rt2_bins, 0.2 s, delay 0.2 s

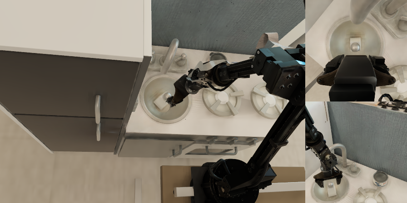R 247 66 58, 11 12 -99, 69 -73 -1, 56. Camera -18 270 701, 35 -19 -92, -2 -98 19

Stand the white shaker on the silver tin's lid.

0 129 130 124 128 128 128 0
